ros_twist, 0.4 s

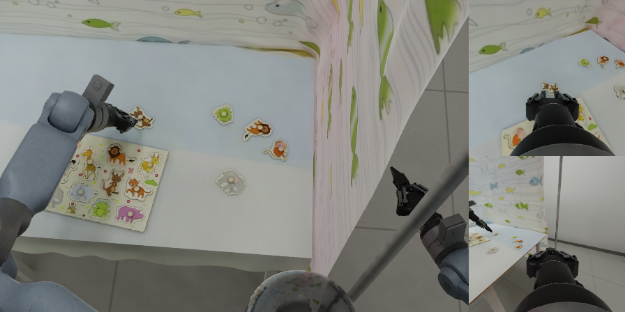R 518 -253 118, 86 40 -31, 42 -91 -1, 0. L 640 378 41, 44 -25 -87, -49 -87 0, 27. Camera -64 61 1425, 41 3 -91, 8 -100 0

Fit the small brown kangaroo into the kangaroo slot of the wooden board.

right_twist: {linear: {x: 0.000, y: 0.000, z: 0.000}, angular: {x: 0.00, y: 0.00, z: 0.00}}
right_gripper: {position: 0.000}
left_twist: {linear: {x: 0.047, y: -0.024, z: -0.054}, angular: {x: 0.00, y: 0.00, z: 0.00}}
left_gripper: {position: 0.027}
